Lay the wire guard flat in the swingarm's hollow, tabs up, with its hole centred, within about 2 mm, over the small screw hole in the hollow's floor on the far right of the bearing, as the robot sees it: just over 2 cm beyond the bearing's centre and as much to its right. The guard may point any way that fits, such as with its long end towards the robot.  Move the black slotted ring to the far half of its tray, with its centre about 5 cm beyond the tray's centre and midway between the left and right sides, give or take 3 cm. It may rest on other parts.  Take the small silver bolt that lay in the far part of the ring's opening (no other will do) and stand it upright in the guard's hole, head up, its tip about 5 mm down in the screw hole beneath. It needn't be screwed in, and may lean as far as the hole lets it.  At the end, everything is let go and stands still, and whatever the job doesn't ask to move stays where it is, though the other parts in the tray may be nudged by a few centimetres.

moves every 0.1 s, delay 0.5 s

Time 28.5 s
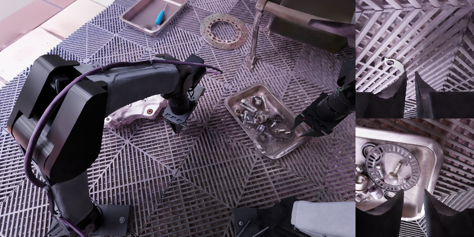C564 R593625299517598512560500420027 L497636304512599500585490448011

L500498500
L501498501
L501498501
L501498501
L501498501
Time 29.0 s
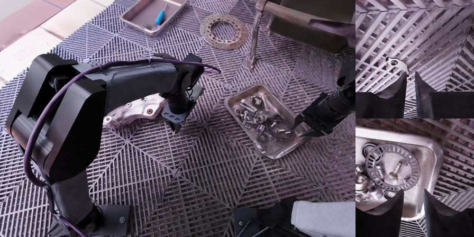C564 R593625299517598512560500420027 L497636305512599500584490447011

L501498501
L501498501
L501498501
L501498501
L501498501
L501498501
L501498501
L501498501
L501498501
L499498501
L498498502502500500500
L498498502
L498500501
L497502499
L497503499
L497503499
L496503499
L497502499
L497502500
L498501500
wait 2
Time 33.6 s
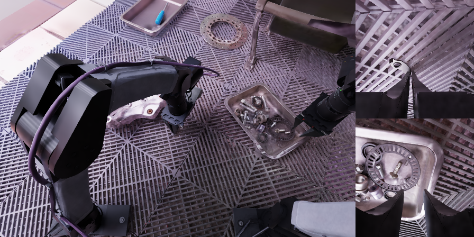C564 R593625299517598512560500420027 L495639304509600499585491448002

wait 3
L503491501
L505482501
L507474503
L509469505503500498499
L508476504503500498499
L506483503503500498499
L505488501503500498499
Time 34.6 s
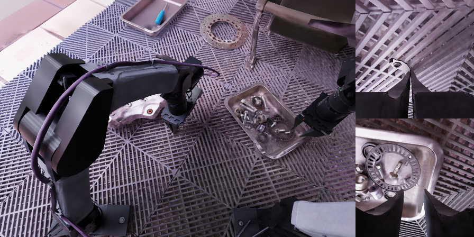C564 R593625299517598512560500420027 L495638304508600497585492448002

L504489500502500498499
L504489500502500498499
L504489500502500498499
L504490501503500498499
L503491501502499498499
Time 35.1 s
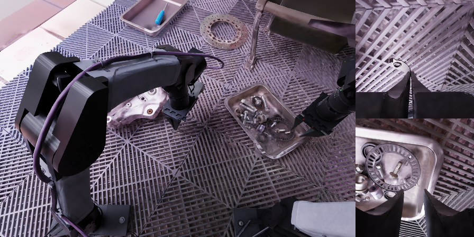C564 R593625299517598512560500420027 L496633306508600497585492448002

L502491501
L501492502
L501495501
L500498501
hold
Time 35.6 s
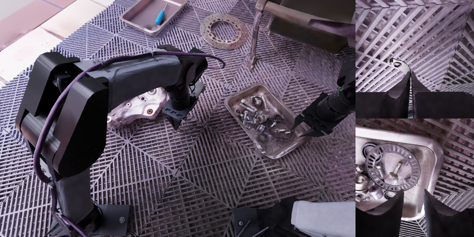C564 R593625299517598512560500420027 L497632305508600497585492448002

hold
hold
L507486509504495497500
L514471518508490493500
L517461530511487491500
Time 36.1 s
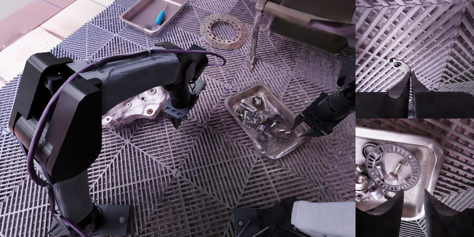C564 R593625299517598512560500420027 L498630306510600499585491448002

L515459536511486491500
L509469540508488494500
L501479542505490496500
L497491540503492498500
L494504539500494500500
L493509539499494501500
L494508537499495501500
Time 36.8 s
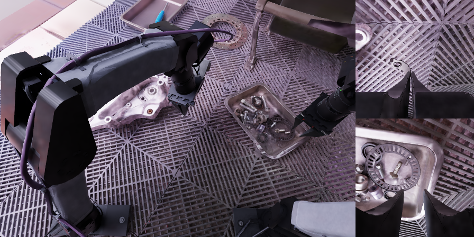C564 R593625299517598512560500420027 L505615316520597513589487457002

L484513534498497501500
L475519532496499502500
L473523526495500503500
L471527524494502503500
L472527519494504502500
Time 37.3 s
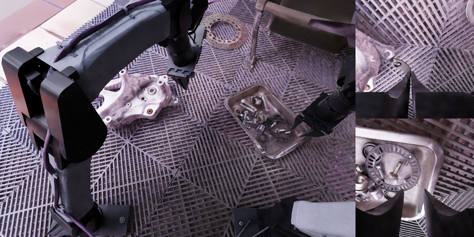C564 R593625299517598512560500420027 L504606333523594523593485465002

L473527517494504502500
L475526514495504502500
L484523510496504502500
L488524505495504502500
L489525502494504502500
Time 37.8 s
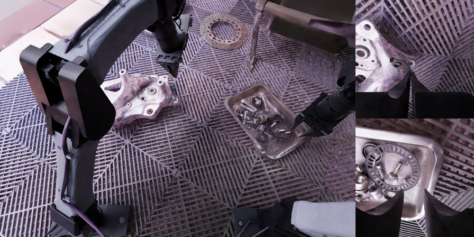C564 R593625299517598512560500420027 L494608342521595521594486469001

L488527502493503502500
L487527502493503502500
L488526502493503502500
L489525502494503502500
L490524502494503501500
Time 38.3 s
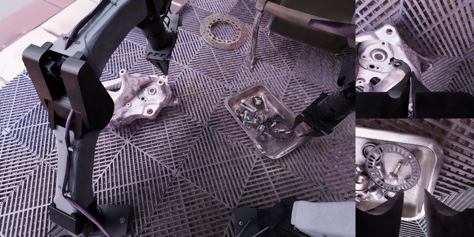C564 R593625299517598512560500420027 L488611345521596518594486468001

L490524502494502501500
L492523502495502501500
L494521502496502501500
L495520501496502501500
L496520501496502501500
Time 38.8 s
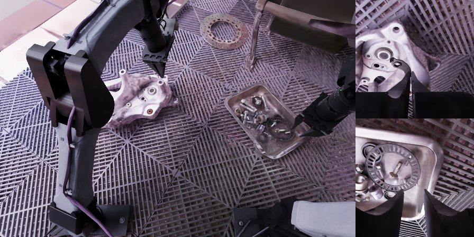C564 R593625299517598512560500420027 L485613345520597514593486467001

L496520501496502501500
L496520501496502501500
L496518500496501501500
L497513500497501501500
L499507499
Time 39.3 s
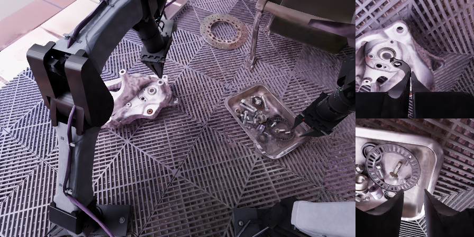C564 R593625299517598512560500420027 L484614345520597514593486467001

L500503499
hold
hold
L500510498497496501500
L499517498495493501500
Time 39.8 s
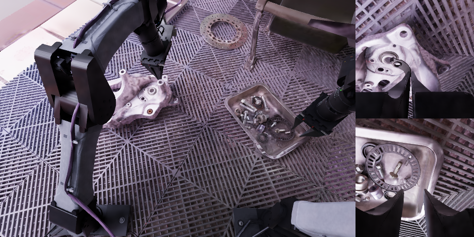C564 R593625299517598512560500420027 L483618346519598510593486466001

L499522496493491501500
L499521496494491501500
L499517497496493501500
L500512497497495501500
L500508497497496501500
L500508498498496501500
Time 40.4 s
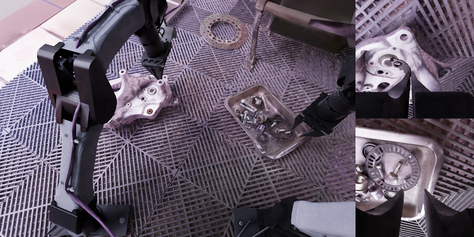C564 R593625299517598512560500420027 L483622346518598508594485468001

L500510498498496501500
L500513497498497501500
L500514497498497501500
L500513497498498501500
L500512497498498501500
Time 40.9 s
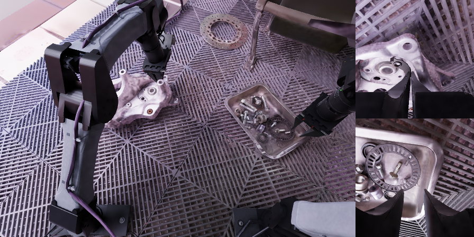C564 R593625299517598512560500420027 L483626345517598506595485472001

L500512497498498501500
L500512497498498501499
L500512497497498502500
L500512497497498502499
L500512498497498501500
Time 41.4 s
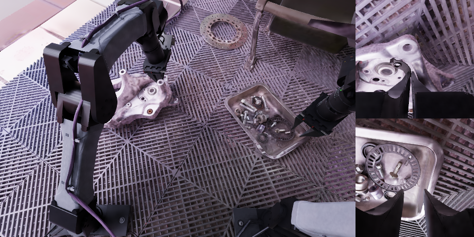C564 R593625299517598512560500420027 L483627345518598507595485473002

L500512498497498501500
L499511496497498502500
L499511495496498502500
L499511495496498502500
L499511495496498502500
L499511495496498502500
L499511495496498502500
L499511495497498502499
L499511495497498502500
L499511495496498502500
L499511495496498502500
L499510495497498502500
L499510495497498502500
L499509494496498502500
L498506494496498502500
L499505495497498502500
L499503495498498501500
L499503496498498501500
L499503495497498502500
L499503495498498502499
L499503496498498501500
L499503495498498501500
L499503495498498502500
L499503495498498502500
L499503495498498501500
L499501495
L499500494
L499498495
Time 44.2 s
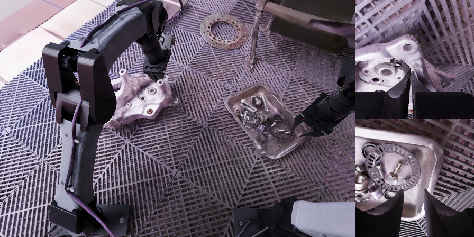C564 R593625299517598512560500420027 L483627345518598507595485473002

L499497495
L499497496
L500497498
L500497498
L500497499
L500497499
L500497500
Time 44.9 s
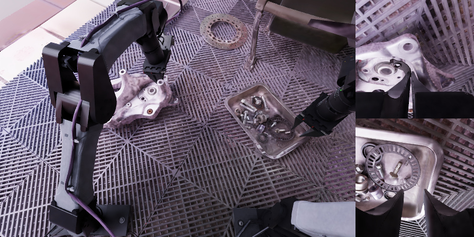C564 R593625299517598512560500420027 L483627344517598506595485475002

L500497500
L500497501
L500497500
L500497501
L500497501
L500498501
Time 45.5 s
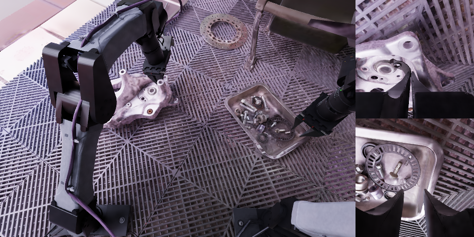C564 R593625299517598512560500420027 L483627344517598506596485475002

L500498501
L500498501
L500498500
L500498500
L500498501
L500498500
L500498500
L500498500
L500498500
L500498500
L500498500
L500498500
L500498500
L500500500
L500502500
L500504499
L500506500499501501499
L500505502
L501506504
L501507506
L501508506501500500500
L501508505
L501508505
L501508503
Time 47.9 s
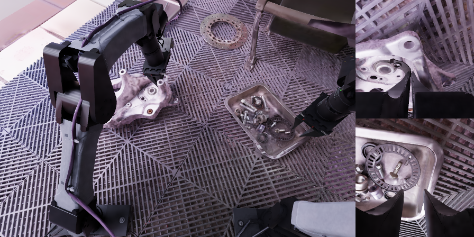C564 R593625299517598512560500420027 L482628343517598505596485476002

L501508503
L501508503
L501508502
L501508501
L500500500
L500500500
L500498501
L501498500
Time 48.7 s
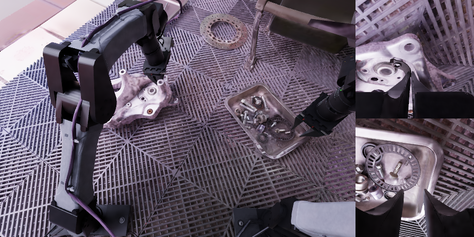C564 R593625299517598512560500420027 L482628344516598506596486476002

L501497500
L501497501
L501497502501500499500
L502498502
L502499502
L502500502
L502501501
L502502501
L501504501
L501505501500500500500
L500500500
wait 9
L500501500
L500502500
L500503499
L500504499499500500500
L500505499
L500506499
L500505499
L501504499
L501504499
L500504499
L500504499
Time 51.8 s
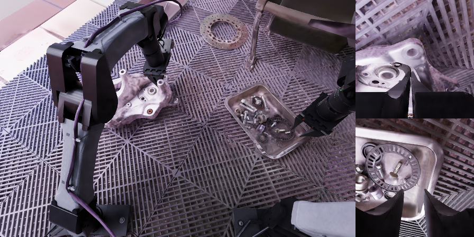C564 R593625299517598512559500420027 L482630344516599505596486476001

L501504499
L501504498
L500504499
L500504499
L500503499
L500503499
L500502499
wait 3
L500501498499500500500
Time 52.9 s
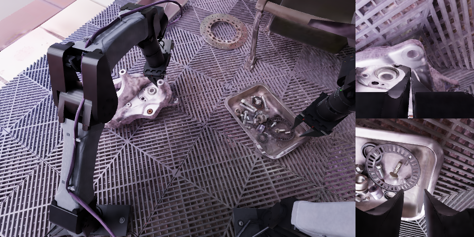C564 R593625299517598512559500420027 L482631344516599505596486476001

L499501497498500501500
L499502497
L499501498
hold
hold
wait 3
